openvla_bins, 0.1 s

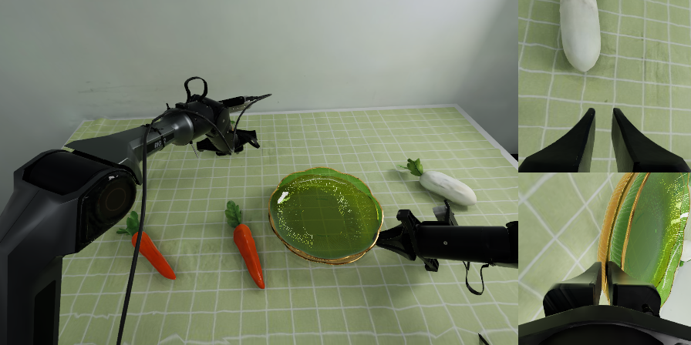R 253 138 545, -61 16 77, -56 -78 -29, 6. L -68 -62 700, 12 21 97, 98 -19 -9, 14. Camera 535, -4 -70 -71

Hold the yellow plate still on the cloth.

128 128 128 128 128 128 6 123 118 139 139 122 132 32
